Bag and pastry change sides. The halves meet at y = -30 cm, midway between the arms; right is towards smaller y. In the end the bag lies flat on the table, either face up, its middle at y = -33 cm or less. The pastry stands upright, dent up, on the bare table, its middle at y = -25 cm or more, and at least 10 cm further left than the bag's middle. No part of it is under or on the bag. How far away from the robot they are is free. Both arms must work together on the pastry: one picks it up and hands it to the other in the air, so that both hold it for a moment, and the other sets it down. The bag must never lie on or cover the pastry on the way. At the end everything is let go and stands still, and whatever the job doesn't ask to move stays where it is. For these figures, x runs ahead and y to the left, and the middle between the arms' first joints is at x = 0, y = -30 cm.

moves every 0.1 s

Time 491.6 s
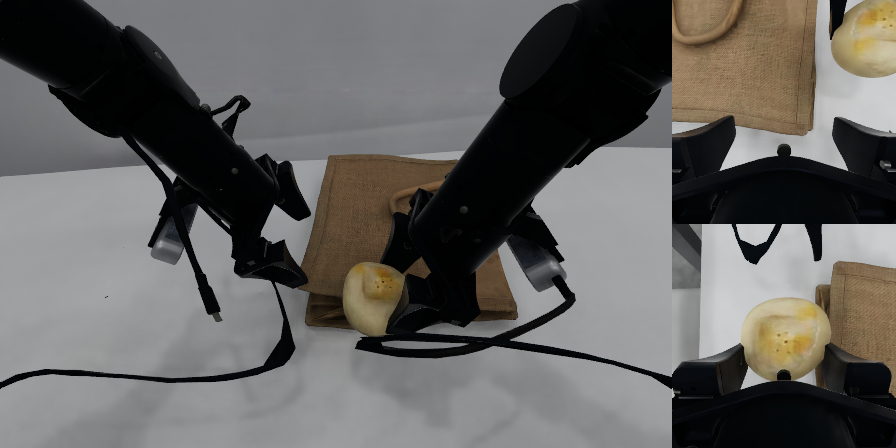C539 R507570302454589499502502600062 L484569320546588510502510401095

L509496466493500500500
L507496470494500500505
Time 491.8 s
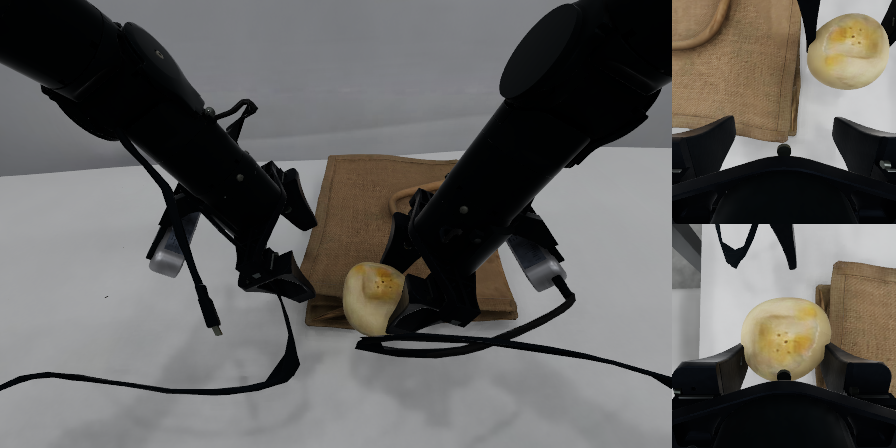C539 R507570302454589499502502600062 L486568315546588507502507400096

L506497473495500500505
L505497473495499499500
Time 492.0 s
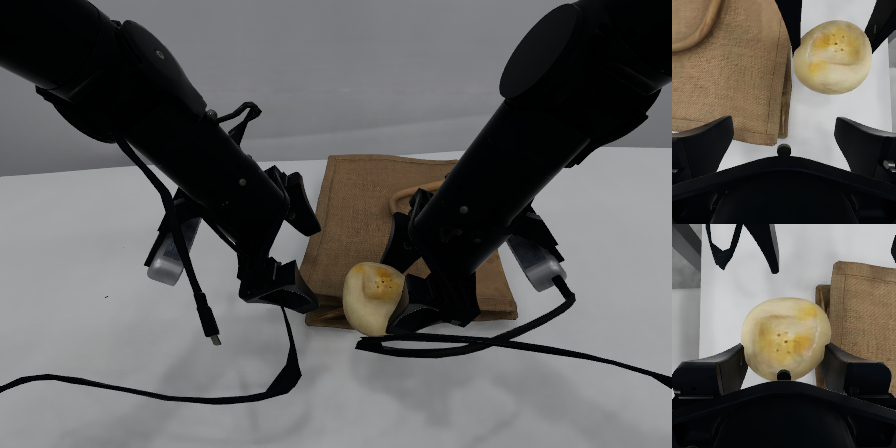C539 R507570302454589499502502600062 L487568312546589505501506400099

L504497476495499499500
L503498481496499500500
